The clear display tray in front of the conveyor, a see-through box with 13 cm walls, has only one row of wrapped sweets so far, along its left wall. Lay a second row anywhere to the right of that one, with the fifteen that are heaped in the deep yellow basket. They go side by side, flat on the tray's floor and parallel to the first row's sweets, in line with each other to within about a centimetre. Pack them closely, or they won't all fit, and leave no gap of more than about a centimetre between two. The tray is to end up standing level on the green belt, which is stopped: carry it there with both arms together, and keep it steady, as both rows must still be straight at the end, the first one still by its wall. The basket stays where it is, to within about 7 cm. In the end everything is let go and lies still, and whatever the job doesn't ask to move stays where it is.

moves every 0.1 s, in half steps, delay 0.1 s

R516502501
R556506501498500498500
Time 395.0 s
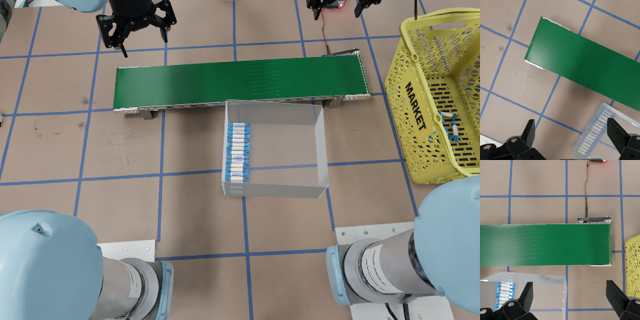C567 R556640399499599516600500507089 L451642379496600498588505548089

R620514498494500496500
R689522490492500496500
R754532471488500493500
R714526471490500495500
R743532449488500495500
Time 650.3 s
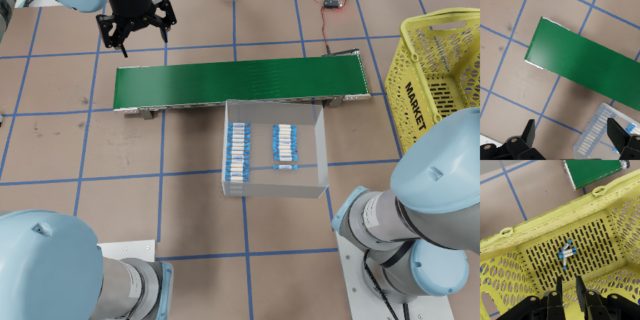C567 R643651372499600499531501595021 L451642379496600498588505548089

R567684522
R573722514
R568746502
R550694495
R539696482
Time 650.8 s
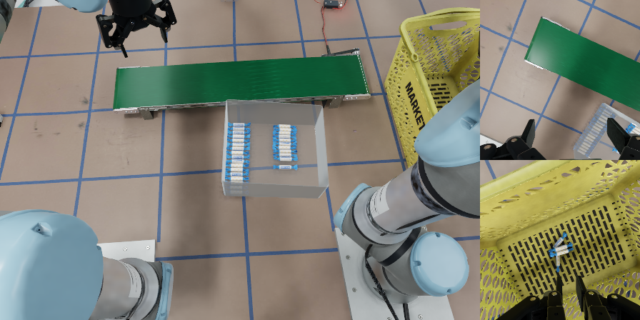C567 R653678375499600499531501595021 L451642379496600498588505548089

R528688471
R520684463
R512666461
R506628464
R501586474
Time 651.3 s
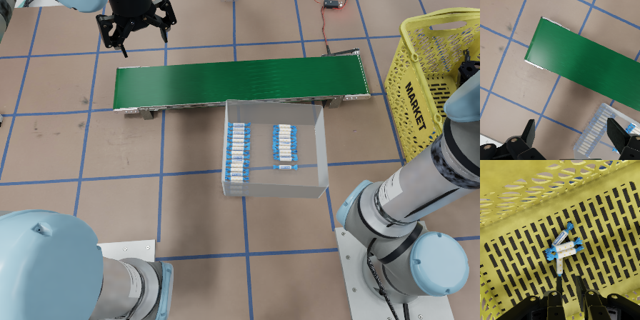C567 R657706371499600499531501595021 L451642379496600498588505548089

R499550482
R499526490
R498512494
R500506496
R500504498
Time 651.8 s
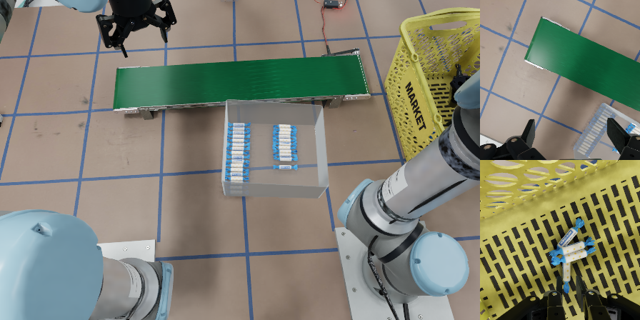C567 R658714369499600499531501595021 L451642379496600498588505548089

hold
hold
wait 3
R500508500500500498504
R500518502
R500528502
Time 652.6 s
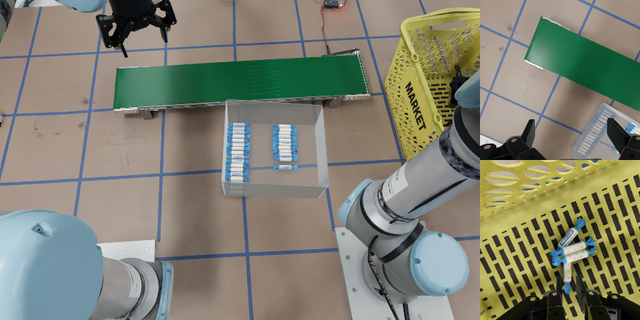C567 R658715368499600499531501595021 L451642379496600498588505548089

R500532502
R498534500
R498534500
R498532500
R498530500
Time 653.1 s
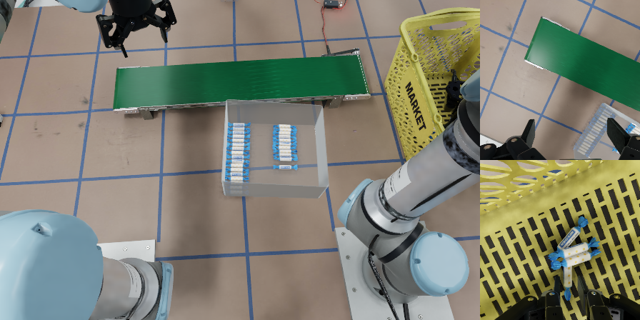C567 R658719368500600499531500595025 L451642379496600498588505548089

R500524500
R500522500
R500520500
R500514500
R500510500
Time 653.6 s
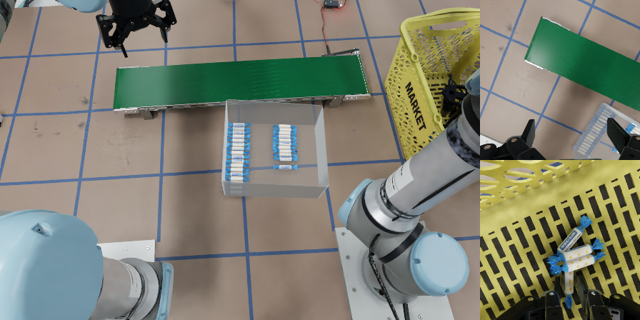C567 R658723368500600499531500595025 L451642379496600498588505548089

R500506500
R500502500500500500474
R500500500500500500474
R500500500500500500474
hold
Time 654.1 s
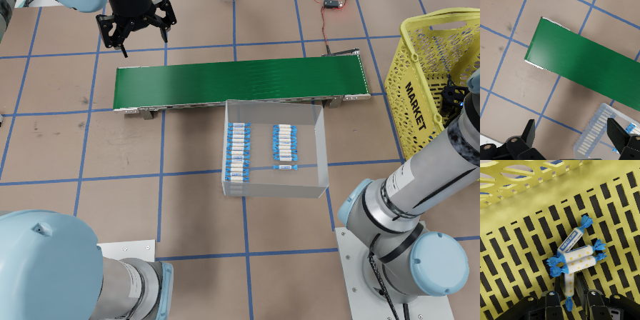C567 R658724368500600499531500595020 L451642379496600498588505548089

R500488500500500500485
R500476500500500500489
R498464500500500500489
R500462502502500500489
R502470502
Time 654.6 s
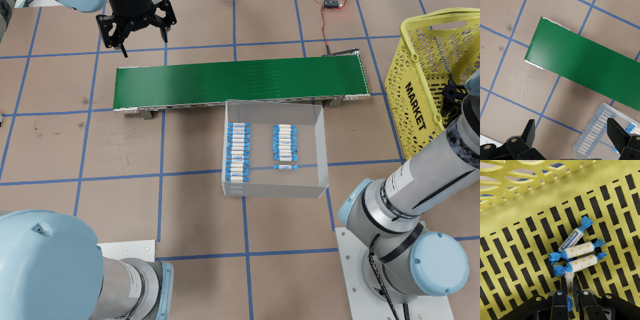C567 R657722368500600499531501595011 L451642379496600498588505548089

R502480502
R502488502
R502492502
R502496502
R502496502
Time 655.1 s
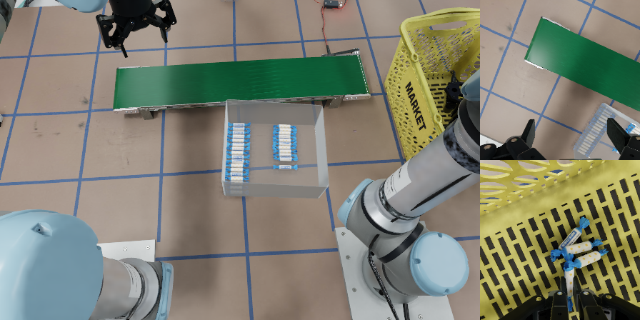C567 R657719368500600500531500595011 L451642379496600498588505548089

hold
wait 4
R500492504
R501466512
R501424524
R496374536
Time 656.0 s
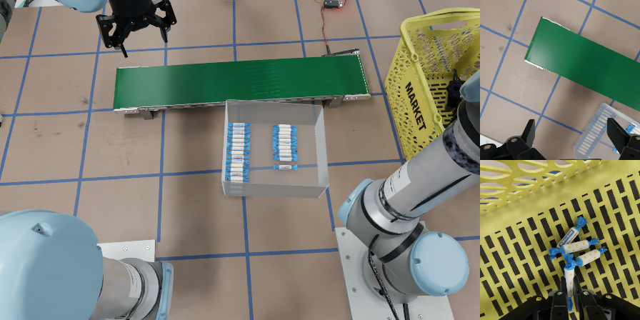C567 R658717369500600500531500595011 L451642379496600498588505548089

R488324541
R474280539
R456246530
R461296518
R448288503
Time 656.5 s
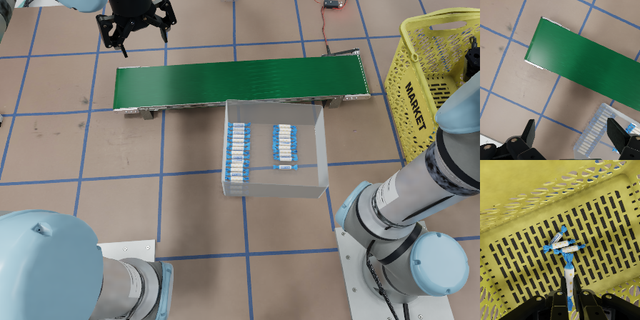C567 R657695374500600500531500595011 L451642379496600498588505548089

R437288489
R427286478
R425302470
R435344471
R455396478
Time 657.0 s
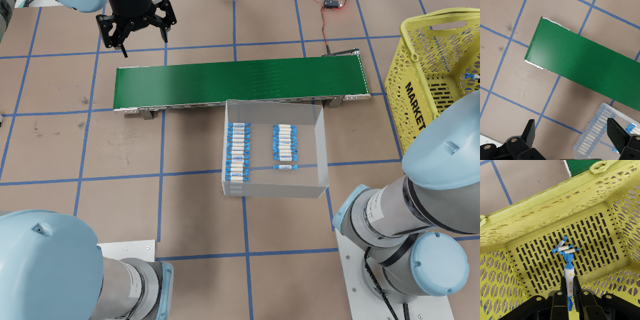C567 R647660373500600500531500595011 L451642379496600498588505548089

R471440484
R484470491
R492486496
R496494498
hold
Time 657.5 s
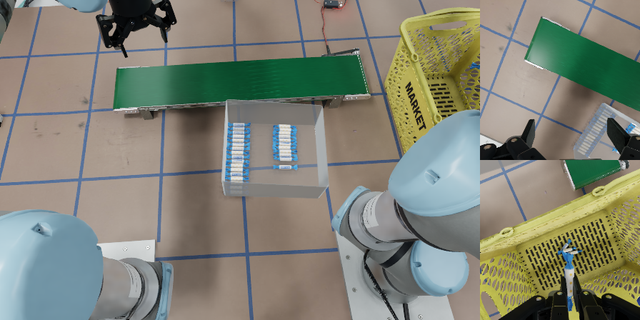C567 R643650371500600500531500595011 L451642379496600498588505548089

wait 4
R490504503
R459514514498498502490
R413528523498494502490
R354548530496490504490
R296568531494486506490
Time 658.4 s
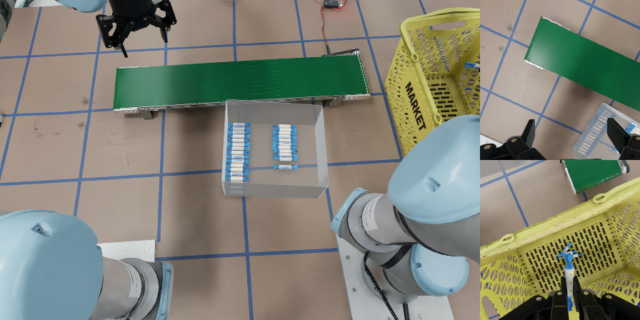C567 R638650372500600500530500595011 L451642379496600498588505548089

R243584518494484506490
R287570511494486506490
R256578489494484506490
R234584462492482506490
R286568461494486504490
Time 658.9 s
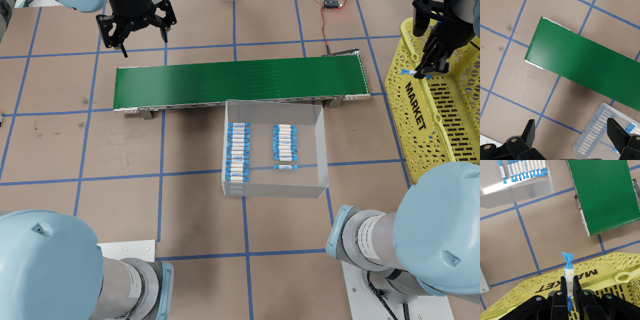C567 R605661375497600496523504597011 L451642379496600498588505548089

R259578433492484504490
R249584400490482501490
R300568413492486502490
R292574387490484499490
R299576365490484499490
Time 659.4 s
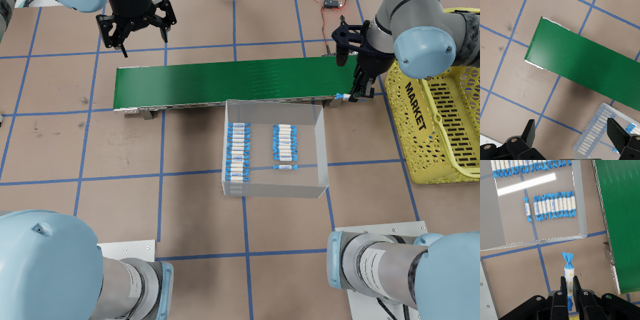C567 R569672366496600492514509599011 L451642379496600498588505548089

R346560388492488500490
R351562372492486498490
R369558371494488498490
R385554374494488498490
R409542395496490498490
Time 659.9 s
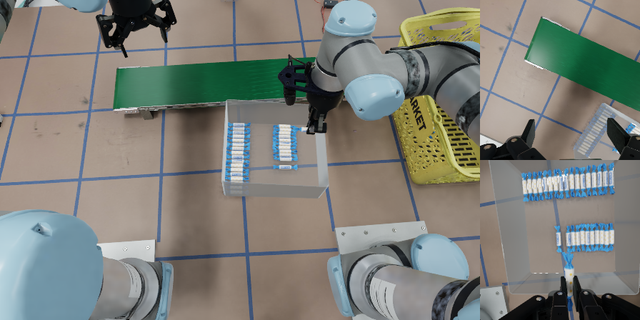C567 R546681350498599488508512599011 L451642379496600498588505548089

R442530427496494498490
R466518456
R483510475
R493506488
R496504494
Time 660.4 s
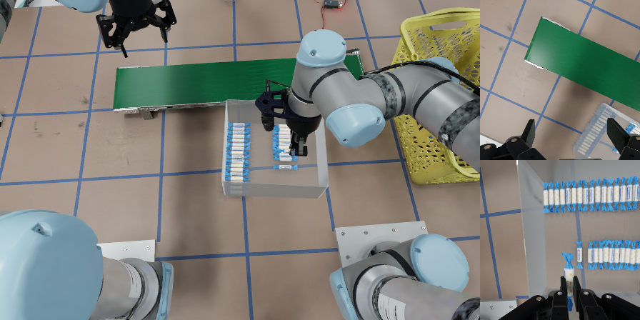C567 R535686337499599486504514599011 L451642379496600498588505548089

R498504496
R498504498
hold
hold
hold
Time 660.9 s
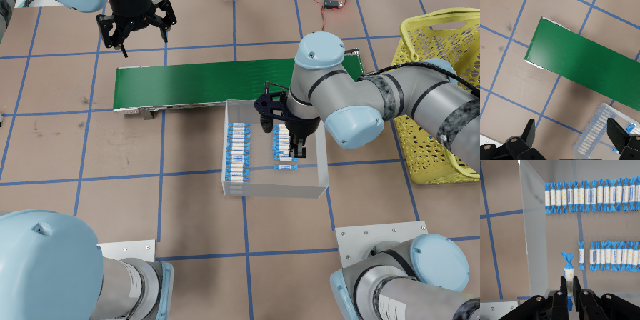C567 R535686336499599486504514599011 L451642379496600498588505548089

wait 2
R500514504
R498552508
R497602510
R498650508
R500678500
R503678490
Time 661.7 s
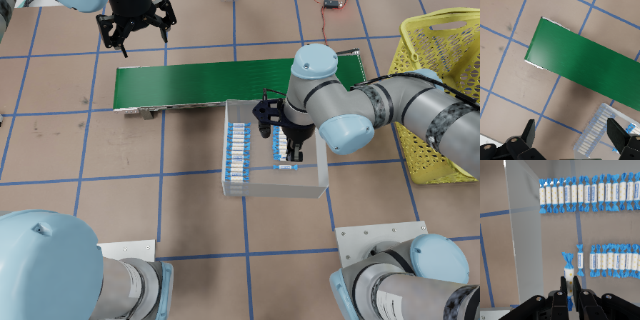C567 R534697337499599486504514599011 L451642379496600498588505548089

R505648484
R505602484
R505560488
R502530494
R502514496
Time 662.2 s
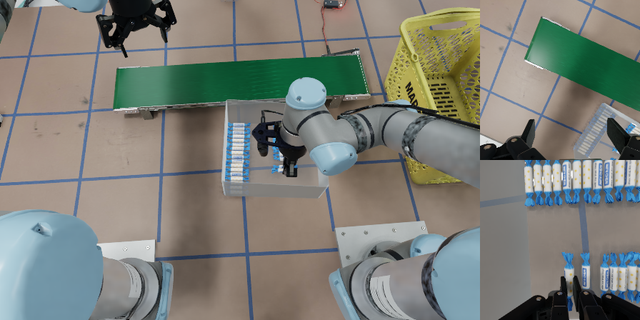C567 R535717336499599486504514599011 L451642379496600498588505548089

R502506498
hold
hold
hold
hold
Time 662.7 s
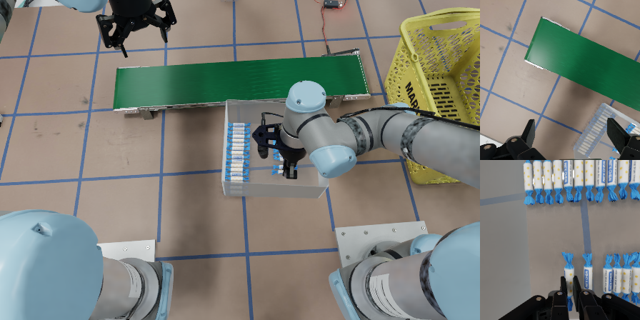C567 R535718335499599486504514599011 L451642379496600498588505548089

hold
R500510502
R500522500
R500534500
R500530500
R500526500
R500522500
R500516508
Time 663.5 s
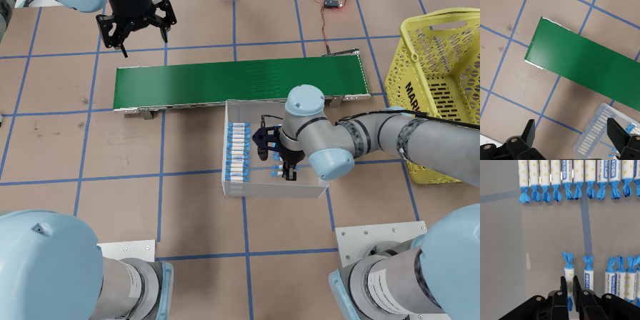C567 R535722336499599486504514599011 L451642379496600498588505548089

R499510516
R501506522
R501502528
R501500528
R503500518
